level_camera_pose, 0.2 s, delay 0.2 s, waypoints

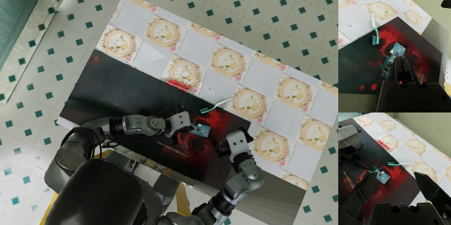R 188 707 1, -26 63 73, 93 -4 37, 82. L 83 791 11, 83 56 -5, 15 -30 -94, 0. Camera 840, 0 100 9, 100 0 0
R547677250474563573593496537082 L521698253583556495515470406000

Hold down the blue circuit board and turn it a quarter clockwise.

R534687258452574547564493576082 L521698253583556495514470406000
